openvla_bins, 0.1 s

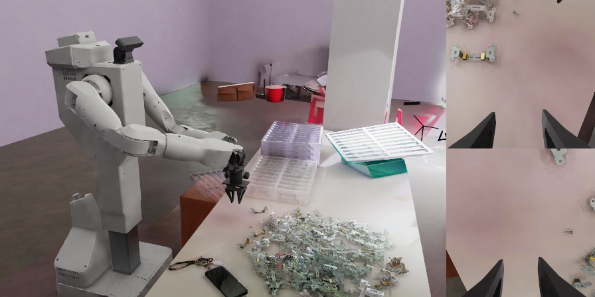R 57 229 1732, 1 94 34, 89 15 -43, 32. L 63 173 1895, 14 89 -43, -98 6 -20, 42. Base. Camera 912, 0 -94 -34

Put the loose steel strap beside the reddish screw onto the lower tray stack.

128 128 128 128 128 128 88 128 128 128 128 128 128 122 132 127 128
